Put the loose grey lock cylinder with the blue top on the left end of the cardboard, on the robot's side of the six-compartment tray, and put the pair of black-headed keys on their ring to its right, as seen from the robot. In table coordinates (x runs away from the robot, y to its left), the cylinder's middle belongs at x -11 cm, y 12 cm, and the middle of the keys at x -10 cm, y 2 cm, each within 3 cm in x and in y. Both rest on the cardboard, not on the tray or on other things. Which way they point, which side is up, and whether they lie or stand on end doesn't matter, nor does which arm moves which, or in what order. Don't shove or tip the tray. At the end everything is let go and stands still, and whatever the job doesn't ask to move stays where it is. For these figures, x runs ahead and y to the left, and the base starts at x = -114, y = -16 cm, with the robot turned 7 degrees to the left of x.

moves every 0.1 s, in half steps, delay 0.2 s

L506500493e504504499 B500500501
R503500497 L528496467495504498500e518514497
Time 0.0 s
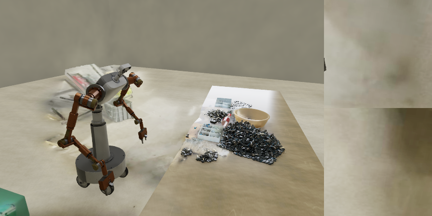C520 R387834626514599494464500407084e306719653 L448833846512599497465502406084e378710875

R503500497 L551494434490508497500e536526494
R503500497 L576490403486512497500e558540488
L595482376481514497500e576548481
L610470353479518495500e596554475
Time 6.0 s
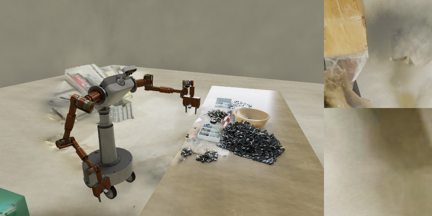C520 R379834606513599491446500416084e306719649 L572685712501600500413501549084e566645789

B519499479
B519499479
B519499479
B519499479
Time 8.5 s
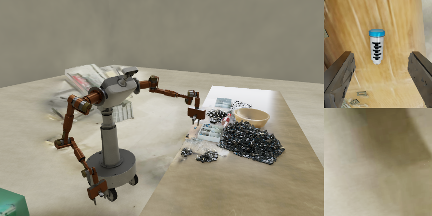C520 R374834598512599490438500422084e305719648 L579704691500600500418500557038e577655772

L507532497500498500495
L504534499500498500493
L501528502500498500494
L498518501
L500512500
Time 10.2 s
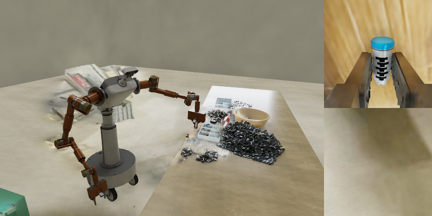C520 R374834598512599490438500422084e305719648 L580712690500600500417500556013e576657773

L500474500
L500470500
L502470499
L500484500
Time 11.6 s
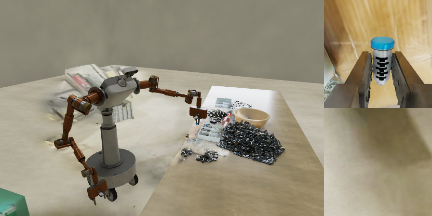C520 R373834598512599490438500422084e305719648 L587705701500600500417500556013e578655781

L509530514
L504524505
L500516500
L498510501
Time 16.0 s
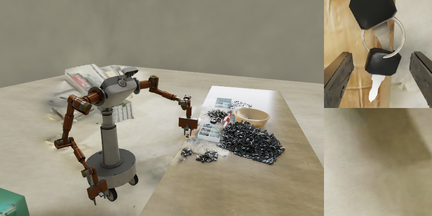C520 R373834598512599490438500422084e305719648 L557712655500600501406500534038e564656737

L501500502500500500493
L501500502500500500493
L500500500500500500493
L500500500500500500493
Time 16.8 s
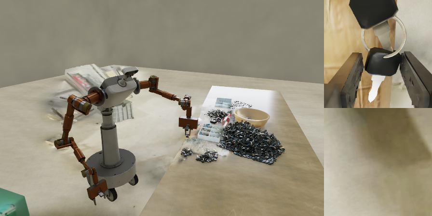C520 R373834598512599490438500422084e305719648 L557712655500600501406500533026e564656737

L507484502
L511468501
L520470502
L525474503
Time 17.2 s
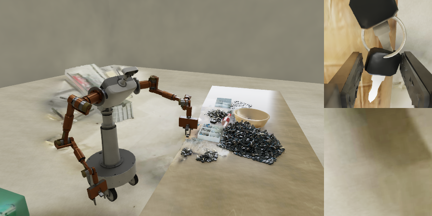C520 R373834598512599490438500422084e305719648 L558710656500600501406500533026e565655737

L517486502
L504496499
hold
hold
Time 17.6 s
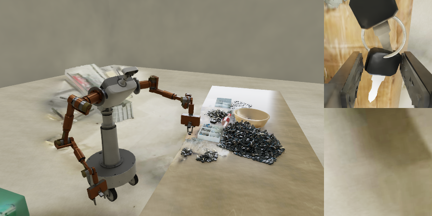C520 R373834598512599490438500422084e305719648 L562706656501600501406500533026e566652738

hold
L510500518
L519498533
L537496558
L548496577
L556496588
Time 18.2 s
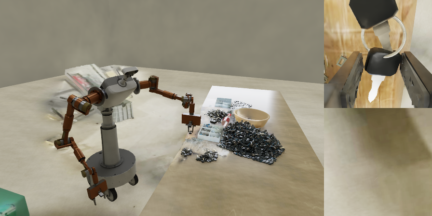C520 R373834598512599490438500422084e305719648 L565705662500600501406500534026e569653745

L557496593
L550504580
L542512567
L524522539
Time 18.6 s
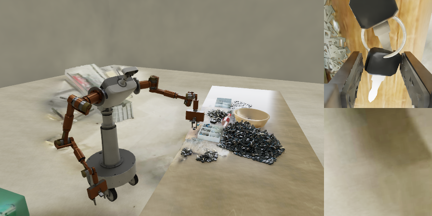C520 R373834598512599490438500422084e305719648 L577705681501600501406500533026e574654760

L514530520
L503526507
L500520503
L500514500
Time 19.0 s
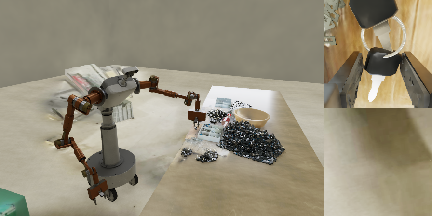C520 R374834598512599490438500421084e305719647 L580710687500600501405500533026e576656768

L500510500
L500504500500500500514
L501502502500500500513
hold
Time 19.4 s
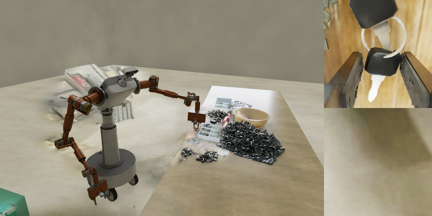C520 R374834598512599490438500421084e306719647 L580712687500600501405500533035e575657769

hold
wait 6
L500484500
L500468500
L496444501
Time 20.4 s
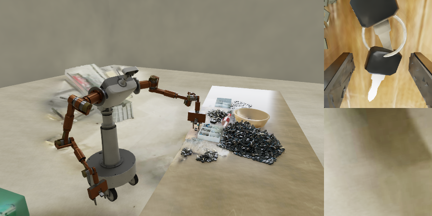C520 R374834598512599490438500421084e306719647 L580712687500600501406500533039e576656769

L493426501
L486428501
L480434503
L481450505
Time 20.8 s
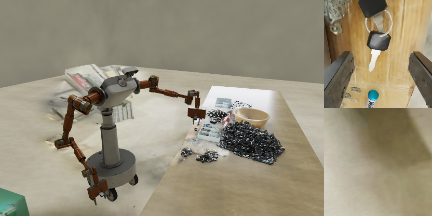C520 R374834598512599490438500421084e306719647 L579698688500600501406500533039e577652767

L485464504
L491482502
L497496500
hold
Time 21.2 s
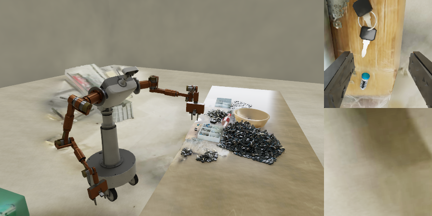C520 R374834598512599490438500421084e306719647 L575691689500600501406500533039e577649766

hold
hold
hold
hold
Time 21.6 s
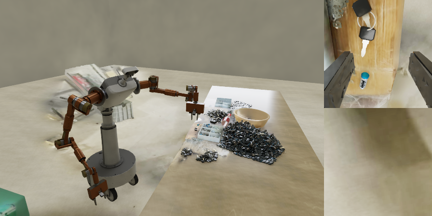C520 R374834598512599490438500421084e306719647 L575691689500600501406500533039e577649766

hold
hold
hold
hold
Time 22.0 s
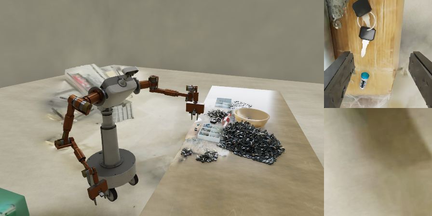C520 R374834598512599490438500421084e306719647 L575691689500600501406500533039e577649766

hold
hold
hold
hold
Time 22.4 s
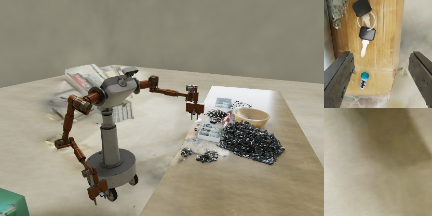C520 R374834598512599490438500421084e306719647 L575691689500600501406500533039e577649766

done
